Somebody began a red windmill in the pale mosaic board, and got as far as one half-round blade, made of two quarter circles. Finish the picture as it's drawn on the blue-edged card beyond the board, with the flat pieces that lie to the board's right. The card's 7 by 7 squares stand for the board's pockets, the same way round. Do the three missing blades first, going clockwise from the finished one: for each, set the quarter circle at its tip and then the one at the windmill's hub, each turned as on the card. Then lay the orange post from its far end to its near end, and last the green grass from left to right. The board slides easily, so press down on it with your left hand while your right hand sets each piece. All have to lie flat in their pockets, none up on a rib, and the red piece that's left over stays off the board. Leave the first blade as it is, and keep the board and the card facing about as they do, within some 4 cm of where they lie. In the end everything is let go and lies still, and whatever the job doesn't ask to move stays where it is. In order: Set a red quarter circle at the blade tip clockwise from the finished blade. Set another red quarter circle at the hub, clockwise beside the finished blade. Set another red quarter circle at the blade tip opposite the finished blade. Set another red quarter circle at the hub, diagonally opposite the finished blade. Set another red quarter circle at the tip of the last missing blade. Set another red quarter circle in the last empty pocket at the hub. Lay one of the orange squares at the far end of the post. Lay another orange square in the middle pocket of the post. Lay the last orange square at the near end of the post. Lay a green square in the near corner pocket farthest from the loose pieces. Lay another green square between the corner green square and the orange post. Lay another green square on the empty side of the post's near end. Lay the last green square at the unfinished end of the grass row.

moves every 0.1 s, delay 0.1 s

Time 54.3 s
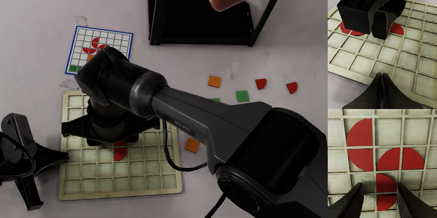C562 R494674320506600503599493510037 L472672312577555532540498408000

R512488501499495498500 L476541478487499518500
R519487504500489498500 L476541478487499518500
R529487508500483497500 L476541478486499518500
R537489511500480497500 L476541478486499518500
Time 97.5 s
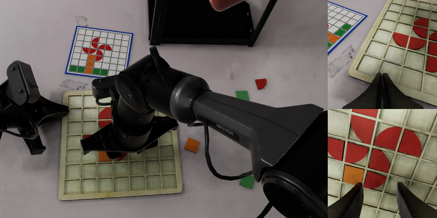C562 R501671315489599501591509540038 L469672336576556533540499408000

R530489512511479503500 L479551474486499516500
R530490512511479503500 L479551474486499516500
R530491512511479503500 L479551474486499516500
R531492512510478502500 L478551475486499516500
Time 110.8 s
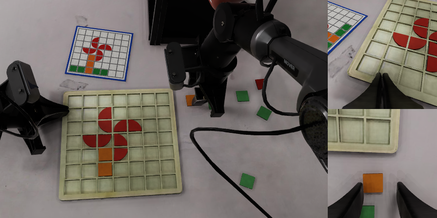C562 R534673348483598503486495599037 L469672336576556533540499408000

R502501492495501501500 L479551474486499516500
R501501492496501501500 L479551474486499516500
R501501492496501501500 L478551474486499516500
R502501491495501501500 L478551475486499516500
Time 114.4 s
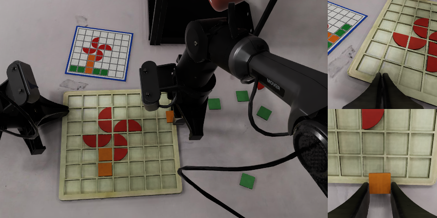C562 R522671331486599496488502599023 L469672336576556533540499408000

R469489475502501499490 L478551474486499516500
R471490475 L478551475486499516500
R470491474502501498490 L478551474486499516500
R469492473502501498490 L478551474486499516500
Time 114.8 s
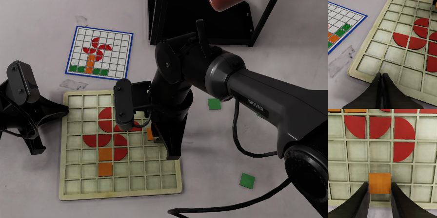C562 R513670321489599495489504599023 L469672336576556533540499408000

R471493475502501498490 L479551474486499516500
R470493475501501499490 L479551474486499516500
R470494473501500498490 L479551474486499516500
R472495475500500498490 L478551474486499516500
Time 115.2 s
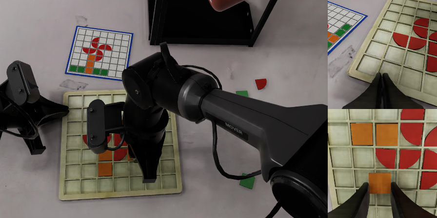C562 R504670311492599494490505599023 L469672336576556533540499408000

R474497477500501497490 L478551475486499516500
R478500479499501497490 L478551475487499516500
R482501483500501497490 L479551474486499516500
R487500489 L479551474486499516500
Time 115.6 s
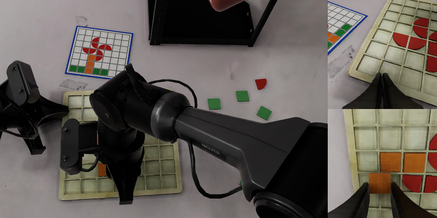C562 R497670303496600491491508599023 L469672336577556533540499408000

R489500492500500498490 L478551474486499516500
R491501493 L478551475486499516500
R491501494500499498490 L478551474486499516500
R492500495 L478551474486499516500
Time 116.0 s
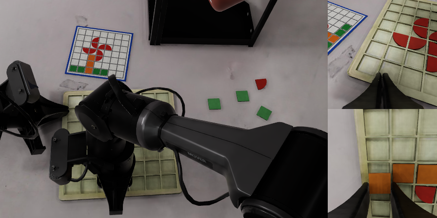C562 R495672300498599490492510599023 L469672336577556533540499408000

R495501497501500499490 L479551474486499516500
R497502499501500499490 L479551474486499516500
R498503500501499498490 L479551474486499516500
R499504501 L478551475487499516500
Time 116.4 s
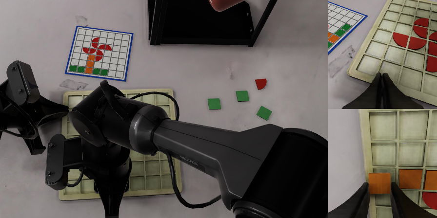C562 R495673298500599489493511599023 L469672336577556533540499408000

R498501501 L478551475486499516500
R498501501 L478551474486499517500
R498501501 L478551474486499516500
R498501501 L478551475486499516500
R498501502 L478551475486499516500
R498501502 L478551474486499516500
R499501502 L478551474486499516500
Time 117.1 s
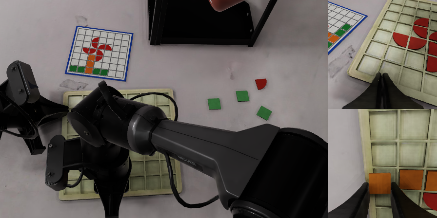C562 R495673298501599489492511599023 L469672336577556533540499408000

L479551474486499516500
L479551474486499516500
L479551474486499516500
L478551474486499516500
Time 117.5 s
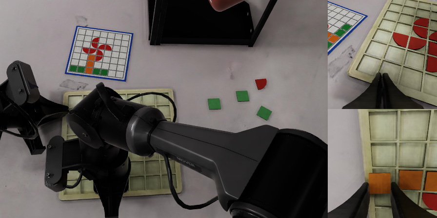C562 R495673298501599490492510599023 L469672336577556533540499408000

R497501502499501500490 L478551474486499516500
R496501503499502500490 L478551475486499516500
R494501504500502501490 L478551474486499517500
R493500505500502502490 L479551474486499516500
R494500504 L478551474486499516500
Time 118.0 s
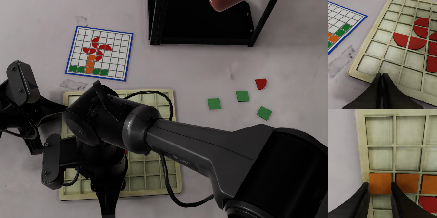C562 R494673299501599490492510599023 L469672336577556533540499408000

R492499505501502503490 L478551475486499517500
R490498508503501505490 L478551475486499516500
R490498508503501505490 L478551475486499516500
R489498511504501506490 L478551475487499516500
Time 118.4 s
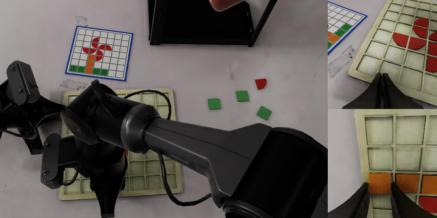C562 R494673299502599489492511599023 L469672336577556533540499408000

R488497513505501506490 L478551474486499516500
R488497513505501506490 L478551474487499517500
R488497513505501506490 L479551474486499516500
R488497512505501506490 L478552474486499516500
R488497512504501506490 L478551474486499516500
R488497511504501506490 L478551474486499517500
R488497511504501506490 L478551474486499516500
R488497511504502506490 L478551475486499516500
R488497511504502506490 L478551475486499516500
R488497511504501506490 L478551474486499516500
R494498505502501503516 L479551474486499516500
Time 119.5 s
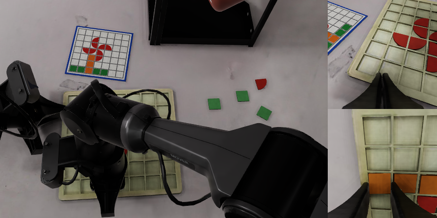C562 R494674300502599490492510599023 L469672336577556533540499408000

R501499498500500499516 L479551474486499516500
R500498498500500499510 L479551474486499517500
R501498498 L478551474486499517500
R501493500 L478552474486499516500
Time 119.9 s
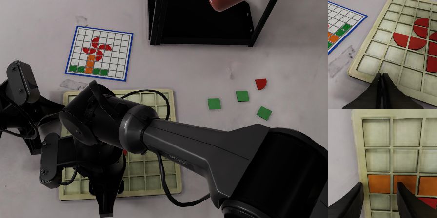C562 R493674300502600491492509599037 L469672336577556533540499408000

R501488500 L478551475486499516500
R509486505501503502500 L478551475487499517500
R517485511503506503500 L478551474486499516500
R528484517505509505500 L478551474486499516500
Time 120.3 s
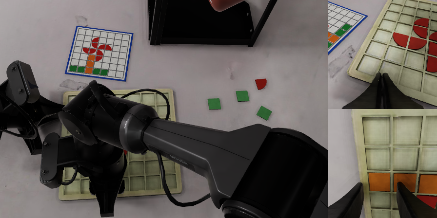C562 R496673300503599490494510599037 L469672336577556533540499408000

R534483522506510506500 L478551475487499516500
R529485521506508506500 L478551474486499517500
R530487521506507505500 L478551474486499517500
R533488521506507505500 L478551475486499516500
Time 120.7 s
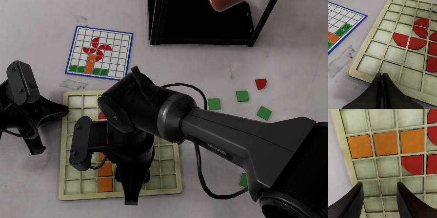C562 R506671306499600495504505600037 L469672336577556533540499408000

R535488521505507505500 L478551475486499516500
R537489522506507505500 L478551475486499516500
R537489523506507505500 L478551474486499516500
R537490522506507505500 L478551474486499516500
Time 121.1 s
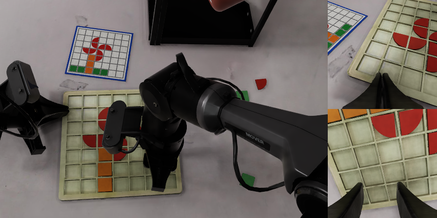C562 R518670312496600499513502599037 L469672336577556533540499408000

R538491522505507505500 L479551474486499516500
R538491522505507505500 L479551474486499516500
R537492521505507504500 L479551474487499517500
R537492520505508504500 L478551474486499516500
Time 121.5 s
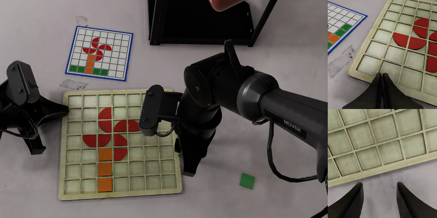C562 R531670320494600502520499598037 L469672336577556533540499408000

R537493520505508505500 L478551474486499516500
R537493520505508505500 L478551475486499517500
R537494520505508505500 L478551474486499517500
R538494520505508504500 L478551475486499516500
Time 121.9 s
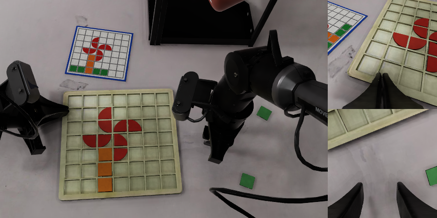C562 R543670326491599506529497596037 L469672336577556533540499408000

R537495519505508504500 L478551475486499516500
R538496519504508504500 L478551475487499516500
R538498518503508504500 L478551474486499517500
R536500517502507504500 L479551474486499517500
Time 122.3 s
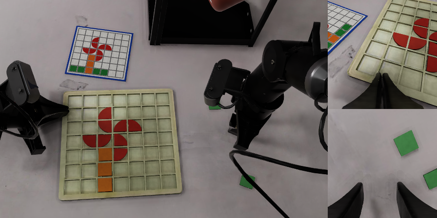C562 R556671332489599509537496593037 L469672336577556533540499408000

R524498514503505503500 L478551475486499516500
R519498512502505503500 L478551474486499516500
R517498511502505503500 L478551475486499516500
R518498511502505503500 L478551474486499517500
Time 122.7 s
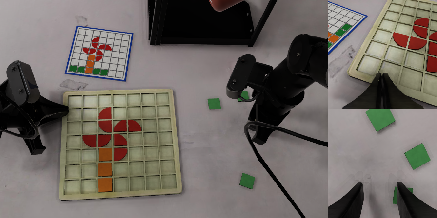C562 R564672335488599509542497591037 L469672336577556533540499408000

R516498509502505503500 L479551474487499516500
R512497508502504503500 L478551475486499516500
R509497507502503503500 L478551474486499517500
R508497507501503503500 L478551475487499517500
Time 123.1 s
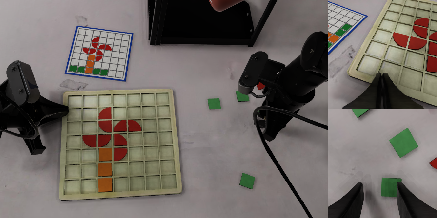C562 R568674337487599509545498589037 L469672336577556533540499408000

R508497506501503502500 L478551475487499516500
R508498506501503502500 L478551474486499516500
R507498505501503502500 L478551474486499517500
R505496504502502502500 L478551474486499517500
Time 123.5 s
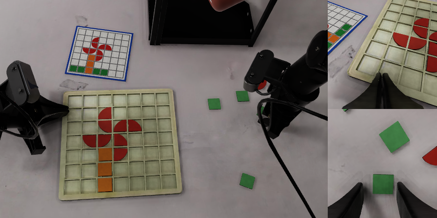C562 R571675338486599509547498588037 L469672336577556533540499408000

R502494504502502502500 L478551475486499516500
R501494504502501502500 L478551475486499516500
R500494503 L478551475487499517500
R500494503 L478551474486499517500
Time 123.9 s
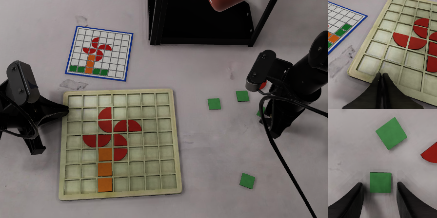C562 R571675338486599509547499588037 L469672336577556533540499408000

R500494503 L478551474486499516500
R500494503 L478551474486499516500
R500494502 L478551475486499517500
R500495502 L478551474486499517500
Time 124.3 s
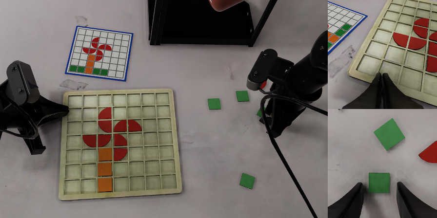C562 R571675339485598510548498587037 L469672336577556533540499408000

R500496501 L478551475486499516500
R500497500 L478551475487499516500
L478551474486499517500
L478551474486499517500
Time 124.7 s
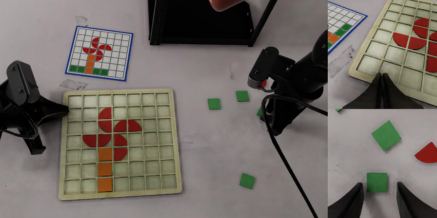C562 R571674339485598511548498587037 L469672336577556533540499408000

L478551475487499516500
L478551475487499516500
R500503499 L478551474486499517500
R500505498499500500500 L478551474486499516500
R500507497498500500500 L478551475486499516500
R500509497497501500500 L478551474487499517500
R500514493495500500500 L478551474486499517500
R501518490494500500500 L478551474486499516500
R501513493496500500500 L478551475487499516500
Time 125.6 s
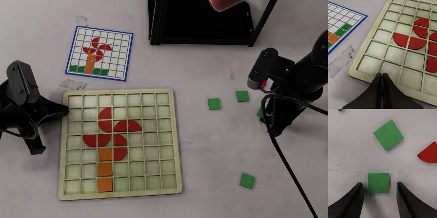C562 R571675338484598509548500588037 L469672336577556533540499408000

R501507497498501500500 L478551475487499517500
R500505498499500500477 L478551474486499517500
R500504498499500500477 L478551474486499516500
R500504498499500500488 L478551475487499516500
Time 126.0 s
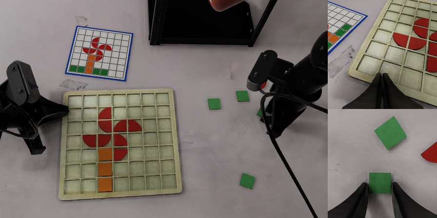C562 R571676338484598508548500588024 L469672336577556533540499408000

R500505498499500500491 L478551475487499517500
R500504499499501500491 L478551474486499517500
R500503500500501500491 L478551474486499516500
R500497502502501500490 L478551475486499516500
R500492504503501499490 L478551474486499517500
R491489501503504499490 L478551474487499517500
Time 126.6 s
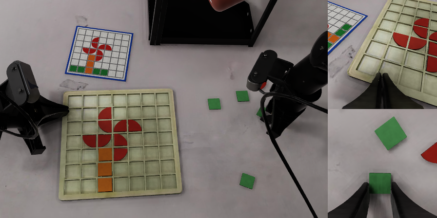C562 R571675338484598509548500587023 L469672336577556533540499408000

R481487497502508499490 L478551475487499516500
R469488492501511499490 L478551474486499516500
R462490488501512498490 L478551474486499517500
R466492489501511498490 L478551474486499517500
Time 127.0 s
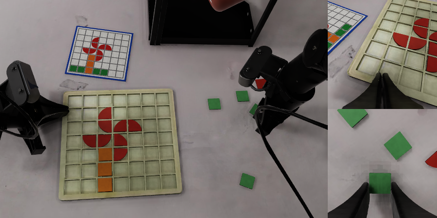C562 R563671336485598511557500582023 L469672336577556533540499408000

R466493489501511499490 L478551474486499516500
R464494488501511499490 L478551475486499516500
R462495487501511499490 L478551475487499517500
R473496491501508499490 L478551474486499517500
